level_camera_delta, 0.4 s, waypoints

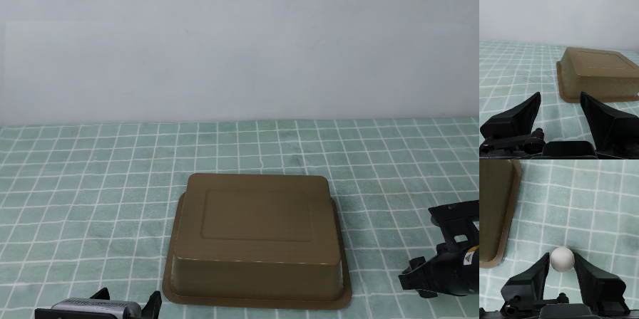R 280 522 235, -7 93 35, 98 0 18, 39. L -155 451 171, 17 44 88, 98 -13 -12, 69. Camera 547, -1 73 68, 100 2 0

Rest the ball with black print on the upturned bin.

R459434512500495501497 L500500500500500500501
